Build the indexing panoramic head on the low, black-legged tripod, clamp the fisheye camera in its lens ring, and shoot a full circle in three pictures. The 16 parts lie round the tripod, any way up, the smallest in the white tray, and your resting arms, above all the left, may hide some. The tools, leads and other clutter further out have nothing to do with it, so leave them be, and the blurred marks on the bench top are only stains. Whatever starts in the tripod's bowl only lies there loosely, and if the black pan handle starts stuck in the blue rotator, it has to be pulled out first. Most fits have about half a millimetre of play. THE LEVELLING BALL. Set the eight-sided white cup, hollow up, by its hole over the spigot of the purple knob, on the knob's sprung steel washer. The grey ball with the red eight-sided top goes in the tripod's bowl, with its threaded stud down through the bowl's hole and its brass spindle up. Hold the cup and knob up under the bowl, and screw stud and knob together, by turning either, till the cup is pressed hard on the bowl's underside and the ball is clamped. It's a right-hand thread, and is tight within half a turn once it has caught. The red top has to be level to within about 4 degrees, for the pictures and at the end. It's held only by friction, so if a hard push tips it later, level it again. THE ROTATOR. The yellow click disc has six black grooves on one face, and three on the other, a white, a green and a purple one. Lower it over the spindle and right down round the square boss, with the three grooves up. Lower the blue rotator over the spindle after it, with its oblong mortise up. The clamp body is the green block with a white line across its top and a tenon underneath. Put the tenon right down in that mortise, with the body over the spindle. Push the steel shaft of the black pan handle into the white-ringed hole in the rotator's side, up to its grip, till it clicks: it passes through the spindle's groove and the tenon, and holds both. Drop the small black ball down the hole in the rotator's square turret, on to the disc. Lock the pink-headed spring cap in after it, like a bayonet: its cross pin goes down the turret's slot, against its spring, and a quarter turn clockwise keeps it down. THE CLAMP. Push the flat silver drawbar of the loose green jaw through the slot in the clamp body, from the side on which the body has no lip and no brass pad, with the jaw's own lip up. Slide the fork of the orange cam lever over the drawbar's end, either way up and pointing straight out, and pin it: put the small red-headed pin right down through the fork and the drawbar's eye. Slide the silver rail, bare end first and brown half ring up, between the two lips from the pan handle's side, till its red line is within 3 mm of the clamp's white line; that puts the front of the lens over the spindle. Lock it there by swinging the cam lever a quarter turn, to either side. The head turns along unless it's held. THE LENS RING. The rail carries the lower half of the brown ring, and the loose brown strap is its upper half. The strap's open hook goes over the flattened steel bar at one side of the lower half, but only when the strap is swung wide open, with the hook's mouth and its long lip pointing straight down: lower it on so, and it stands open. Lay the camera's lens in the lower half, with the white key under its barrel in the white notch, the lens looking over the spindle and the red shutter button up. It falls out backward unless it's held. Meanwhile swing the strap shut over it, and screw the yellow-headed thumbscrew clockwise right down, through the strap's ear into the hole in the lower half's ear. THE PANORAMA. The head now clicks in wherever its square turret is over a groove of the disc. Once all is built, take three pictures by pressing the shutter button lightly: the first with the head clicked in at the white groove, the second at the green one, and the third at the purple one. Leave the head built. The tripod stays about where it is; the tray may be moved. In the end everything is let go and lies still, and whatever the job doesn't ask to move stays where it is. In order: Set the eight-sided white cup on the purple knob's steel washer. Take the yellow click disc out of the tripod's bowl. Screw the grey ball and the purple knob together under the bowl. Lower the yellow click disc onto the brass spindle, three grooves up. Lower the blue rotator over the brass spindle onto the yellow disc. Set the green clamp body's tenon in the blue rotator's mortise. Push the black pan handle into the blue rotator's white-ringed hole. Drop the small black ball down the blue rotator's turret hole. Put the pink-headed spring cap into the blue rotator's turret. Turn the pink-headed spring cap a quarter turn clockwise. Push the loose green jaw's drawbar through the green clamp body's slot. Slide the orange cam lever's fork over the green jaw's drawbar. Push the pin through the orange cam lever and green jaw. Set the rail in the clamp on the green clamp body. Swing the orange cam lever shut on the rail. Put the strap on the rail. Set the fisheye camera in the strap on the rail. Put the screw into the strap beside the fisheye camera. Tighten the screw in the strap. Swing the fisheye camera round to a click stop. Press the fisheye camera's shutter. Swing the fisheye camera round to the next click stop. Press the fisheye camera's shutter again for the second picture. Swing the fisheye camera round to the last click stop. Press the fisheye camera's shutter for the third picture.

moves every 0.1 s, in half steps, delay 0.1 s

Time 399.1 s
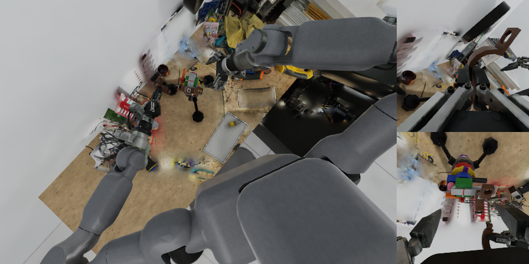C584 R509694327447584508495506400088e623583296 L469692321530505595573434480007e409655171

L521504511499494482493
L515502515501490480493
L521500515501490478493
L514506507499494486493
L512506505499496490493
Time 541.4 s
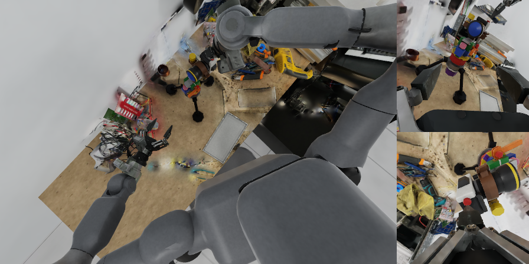C584 R517690345489596525407499463000e610591308 L469711287552513584580457458087e411637161

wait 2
R500506498
R500510498
R500512498
R502512498
R502510500
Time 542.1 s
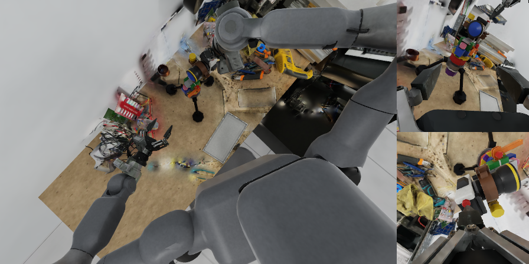C584 R516691345489596526407499463000e610591308 L469711287552513584580457458087e411637161

R502510500
R502508500
R502508500
R502508500
R502510498
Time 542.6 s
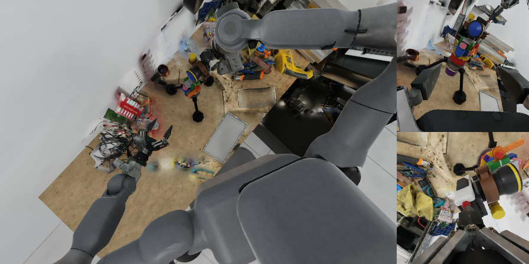C584 R516693345489596526407499463000e610592309 L469711287552513584580457458087e411637161

R502510498
R504510498
R504508498
R504506498
R502504498
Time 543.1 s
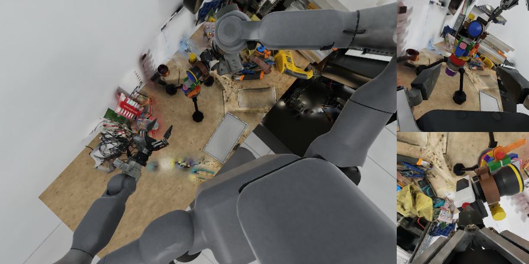C584 R516694345489596526407499463000e610592309 L469711287552513584580457458087e411637161

R502504498
R502504500
R502504500
R502504500
R502504498
R502504498
R500500500
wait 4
R502494500
R502486500
R506470498494502504500
R508458497489504511500
R510456501483508515500
R514460499479510517500
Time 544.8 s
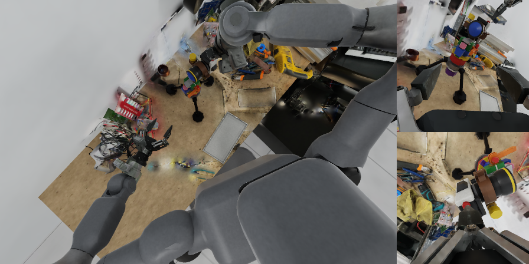C584 R518689342485597516407491465000e615593308 L469711287552513584580457458087e411637161

R516480499477512520500
R518498497475512522500
R516520495477510518500
R516532497481508513500
R512530495485506511500
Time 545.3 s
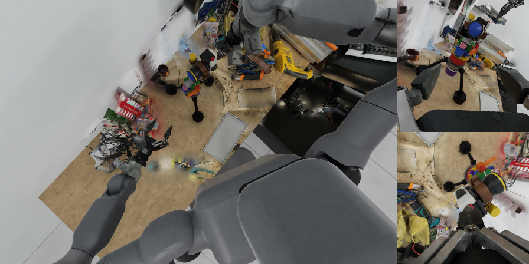C584 R521690341471596499407471476000e625599307 L469711287552513584580457458087e411637161

R510526499490504507500
R506520500496502504500
R502518500496502502500
R502514500
R502514502498502502500e510524505
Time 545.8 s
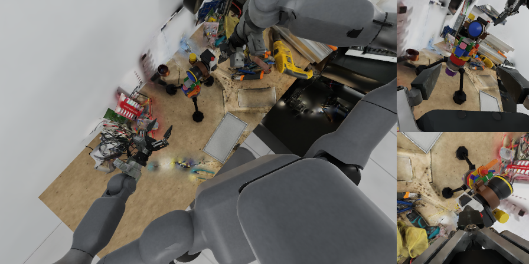C584 R523695340467594494408467480000e628604308 L469711287552513584580457458087e411637161

R502508502e512524505
R500508500
R498508500
R498506500
hold
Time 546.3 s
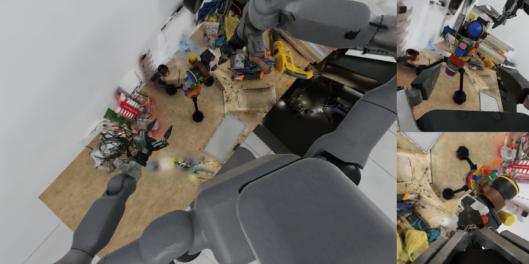C584 R523698340467594494408466481000e629607309 L469711287552513584580457458087e411637161

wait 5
R498500502
R496500506
R493500511
R491500513500502500500
R489500515
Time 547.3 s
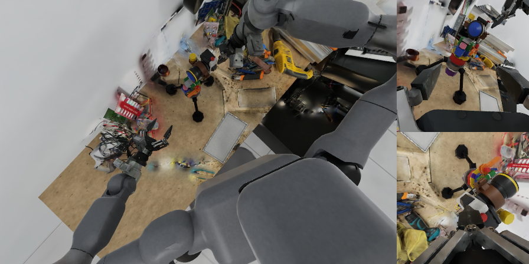C584 R522698341466594494408466481000e629607309 L469711287552513584580457458087e411637161

R487500519
R487500521
R487500521
R484500525e481512515
R480500529e477514518
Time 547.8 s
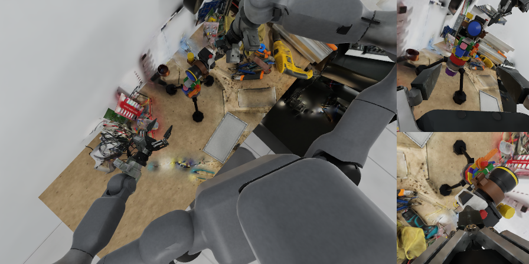C584 R519698346466594494408466481000e625607311 L469711287552513584580457458087e411637161

R476500530
R474502530
R470502528
R468500526
R466500524
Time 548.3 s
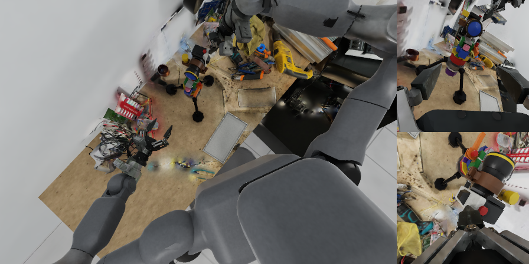C584 R513698353466594494408466482000e617609315 L469711287552513584580457458087e411637161

R463500522
R463500518
R461500517
R461500513e463516514
R459500511e463518514
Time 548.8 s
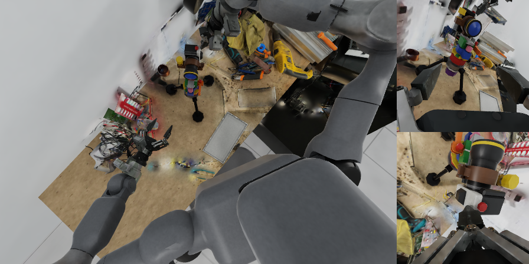C584 R504698358466594494408466482000e607609318 L469711287552513584580457458087e411637161

R458502507
R458502505
R460500503
R460500501
R458500497
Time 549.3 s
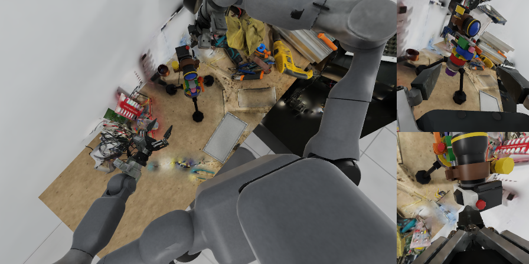C584 R494698359466594494408465482000e599611321 L469711287552513584580457458087e411637161

R458502495e464514508
R461502493e468516508
R461500489
R469500488
R473500488
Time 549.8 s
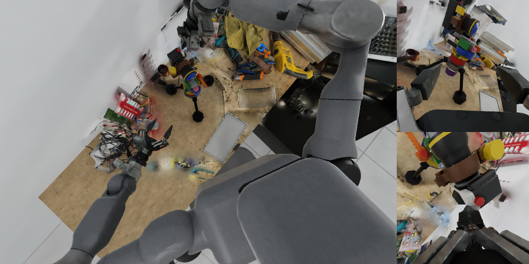C584 R485698357466594494408466482000e592613322 L469711287552513584580457458087e411637161

R479500489
R479500489
R479500489e484512503
R481502487e486514505
R485502489
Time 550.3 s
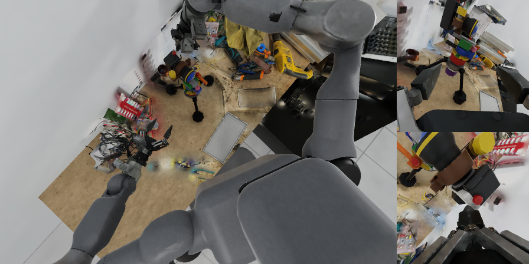C584 R480698355466594494408466482000e588614322 L469711287552513584580457458087e411637161

R489502491
R489500491
R489500491
R491500491
R491502491
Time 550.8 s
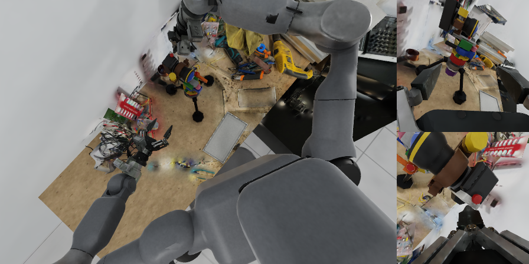C584 R478698353466594494408465482000e587615322 L469711287552513584580457458087e411637161

R489502491e492514505
R491500491e494516504
R493500492
hold
hold
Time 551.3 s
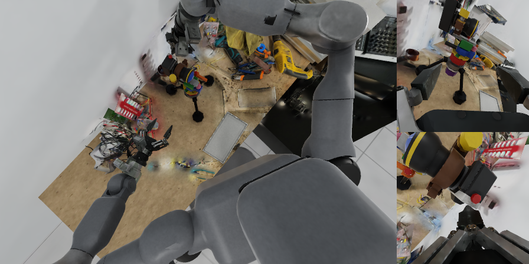C584 R476698352466594494408465482000e586616323 L469711287552513584580457458087e411637161

hold
R498502498500496500500
R496502494500494500500
R493500492498492500500
R491498493498490500500
R492500495500490500500
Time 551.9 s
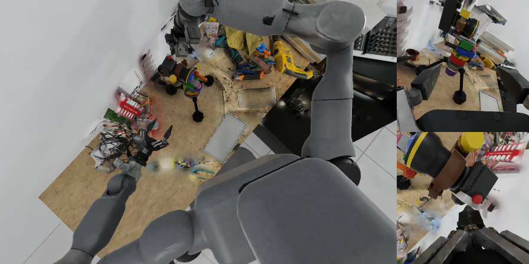C584 R475698351467594492409466477000e585617323 L469711287552513584580457458087e411637161

R492500495500490500500
R491500493500490500500e492518505
R491500493500490500500e494520504
R489500491498490502500
R491500493500492500500
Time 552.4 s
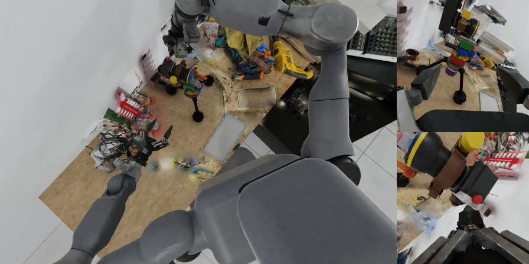C584 R474698349467594489412466468000e583620323 L469711287552513584580457458087e411637161

R496500498
R498498502
R503498510e502516504
R505498512e502518504
R503500510
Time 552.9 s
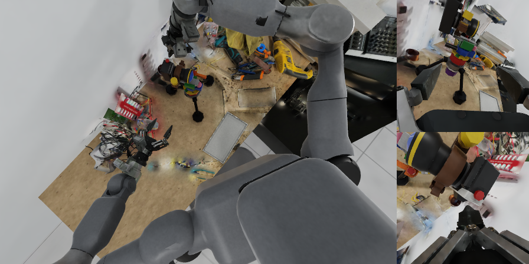C584 R473698349468594489412466467000e581621323 L469711287552513584580457458087e411637161

R503500508
R502500506
hold
hold
R502490502
R502482502
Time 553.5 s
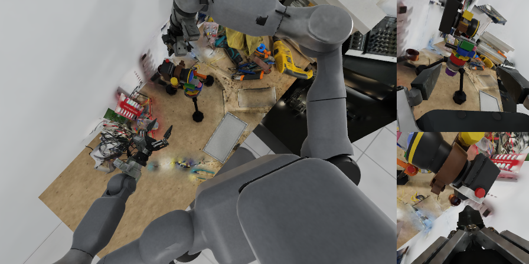C584 R474698350468594488412466467000e582621323 L469711287552513584580457458087e411637161

R497468492506498500500
R495458484514500497500
R494466476516500497500
R497480478514498497500
R499492482510498497500
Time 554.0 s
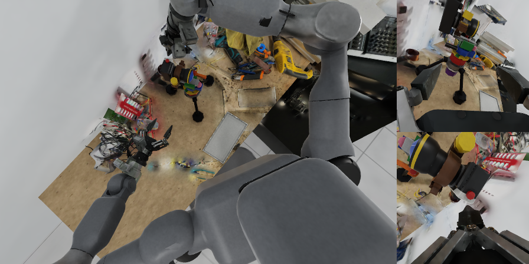C584 R473692347470595496411471465000e582617323 L469711287552513584580457458087e411637161

R499492486508500497500
R499494488508500497500
R501496490506500500500
R501500490506500500500
R501500490508500497500
